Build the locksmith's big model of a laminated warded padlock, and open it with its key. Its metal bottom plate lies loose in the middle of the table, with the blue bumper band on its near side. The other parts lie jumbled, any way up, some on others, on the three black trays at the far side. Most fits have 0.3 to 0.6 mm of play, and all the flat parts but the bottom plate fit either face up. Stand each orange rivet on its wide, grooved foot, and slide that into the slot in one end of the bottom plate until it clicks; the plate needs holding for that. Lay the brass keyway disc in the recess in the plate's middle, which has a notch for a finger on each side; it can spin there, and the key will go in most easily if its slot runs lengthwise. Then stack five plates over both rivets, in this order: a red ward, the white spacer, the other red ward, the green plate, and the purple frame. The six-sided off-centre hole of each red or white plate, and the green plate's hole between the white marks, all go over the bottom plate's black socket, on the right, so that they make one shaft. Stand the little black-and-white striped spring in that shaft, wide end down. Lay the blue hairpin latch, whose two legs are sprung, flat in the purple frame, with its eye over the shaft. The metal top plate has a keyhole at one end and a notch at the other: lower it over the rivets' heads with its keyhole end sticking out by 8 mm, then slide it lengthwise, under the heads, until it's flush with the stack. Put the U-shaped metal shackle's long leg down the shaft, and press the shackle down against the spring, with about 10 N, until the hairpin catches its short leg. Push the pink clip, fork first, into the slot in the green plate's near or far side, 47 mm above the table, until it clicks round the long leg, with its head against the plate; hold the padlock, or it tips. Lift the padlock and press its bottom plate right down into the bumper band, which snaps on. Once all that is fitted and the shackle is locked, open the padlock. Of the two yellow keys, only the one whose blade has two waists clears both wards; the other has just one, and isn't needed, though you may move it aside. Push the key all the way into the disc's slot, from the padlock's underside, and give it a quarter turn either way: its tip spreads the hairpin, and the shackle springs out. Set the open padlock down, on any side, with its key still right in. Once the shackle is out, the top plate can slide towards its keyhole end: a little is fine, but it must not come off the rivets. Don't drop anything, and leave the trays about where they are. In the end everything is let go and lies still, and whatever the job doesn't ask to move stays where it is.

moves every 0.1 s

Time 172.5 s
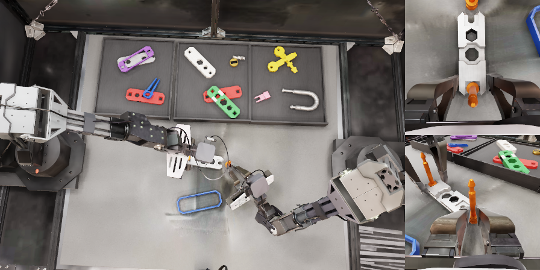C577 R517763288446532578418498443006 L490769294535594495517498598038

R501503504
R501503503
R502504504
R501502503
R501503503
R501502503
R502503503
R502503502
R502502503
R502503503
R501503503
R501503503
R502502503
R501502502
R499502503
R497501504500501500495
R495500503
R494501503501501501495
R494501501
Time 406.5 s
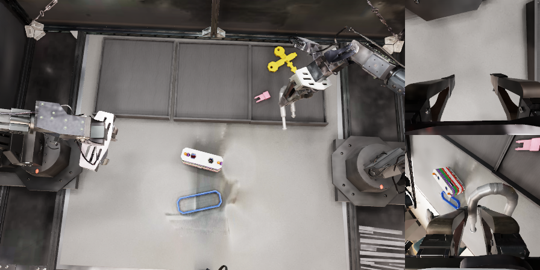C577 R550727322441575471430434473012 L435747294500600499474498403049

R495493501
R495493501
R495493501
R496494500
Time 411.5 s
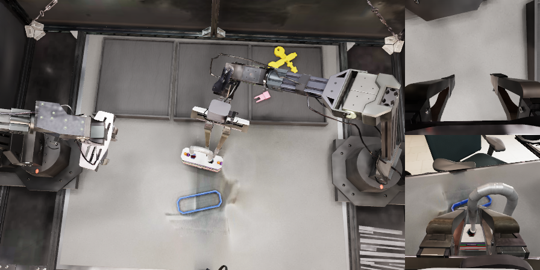C577 R504734288475542413596502473012 L435747294500600499474498403049

R502496499
R501496499
R501497499
R501498499
R501498499
R501498500
R501498500
R501498499
hold
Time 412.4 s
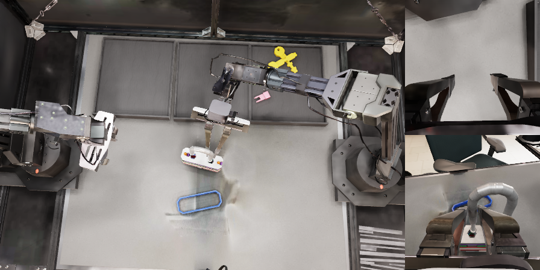C577 R504733288475542413596502473012 L435747294500600499474498403049

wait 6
R500503501499501499490
R500506501499501498490
R500505501
R500506502
R500507502
R500508502
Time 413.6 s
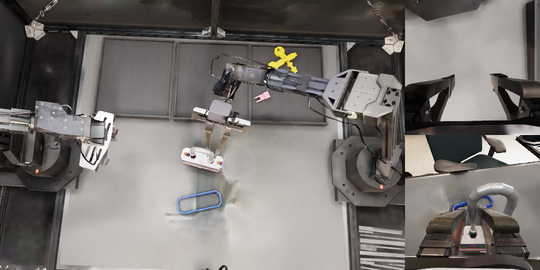C577 R504733288475542413596501473012 L435747294500600499474498403049

R501510502
R500510502
R499511503
R498512504
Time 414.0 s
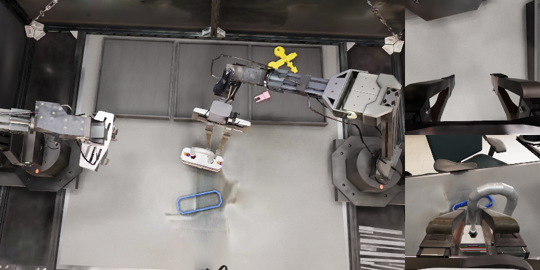C577 R505734288475542413596502473012 L435747294500600499474498403049

R498512503
R499512502
R499512501
R500513502
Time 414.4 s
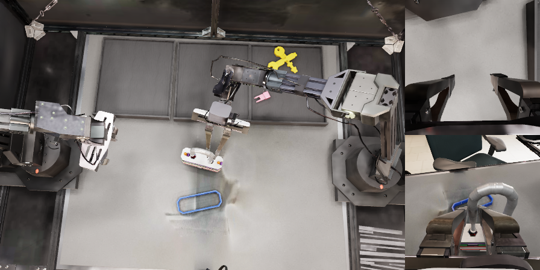C577 R504736288475542413596502473012 L435747294500600499474498403049

R501514502
R501515502
R500516502
R499515503
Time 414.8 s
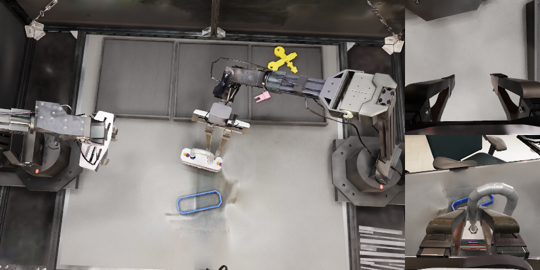C577 R504738288475542413596502473012 L435747294500600499474498403049

R499516503
R500516502
R500515502
R500514502
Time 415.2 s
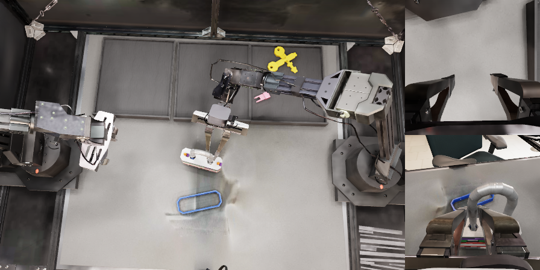C577 R504740288475542413596502473012 L435747294500600499474498403049

R500514502
R501514502
R501515503
R501518502
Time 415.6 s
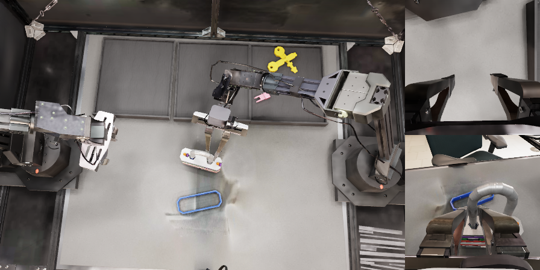C577 R504742288475542413596502473012 L435747294500600499474498403049

R501514502
R501511502
R501509502
R501510502
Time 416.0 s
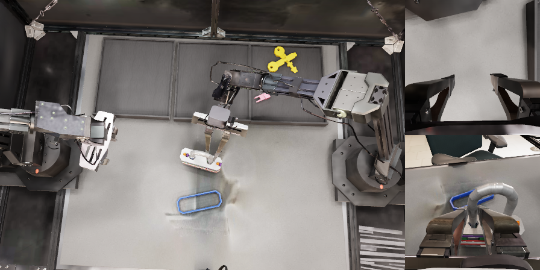C577 R504743288475542413596502473012 L435747294500600499474498403049

R500509502
R501507502
R501505502
R501502502
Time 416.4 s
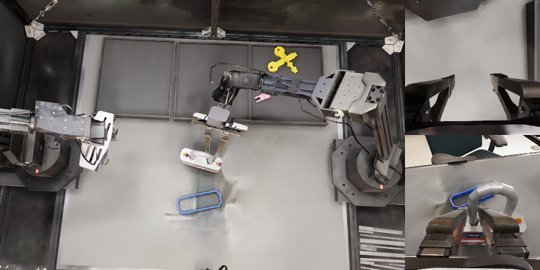C577 R504745288475542413596501473012 L435747294500600499474498403049

R501502501
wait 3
R500504501
R500507501500500498490
R499510501
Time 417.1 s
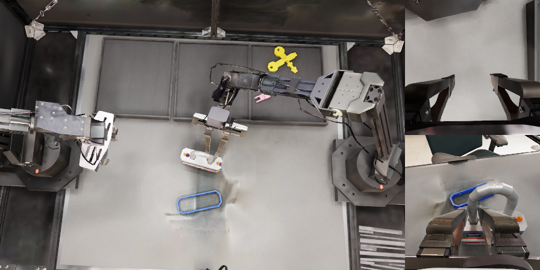C577 R504746288476541412596500473012 L435747294500600499474498403049

R499511501
R499513501
R499516500
R499518500
